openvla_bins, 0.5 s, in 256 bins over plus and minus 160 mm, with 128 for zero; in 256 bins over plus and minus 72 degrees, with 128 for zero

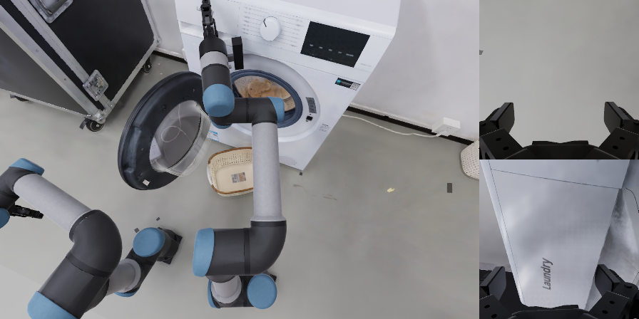R -87 -407 646, -13 -94 30, 5 30 95, 84. L -834 219 896, 0 42 91, 99 12 -5, 85. Camera 1214, 0 -42 -91

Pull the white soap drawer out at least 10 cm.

122 143 121 128 128 128 253 128 128 128 128 128 128 255
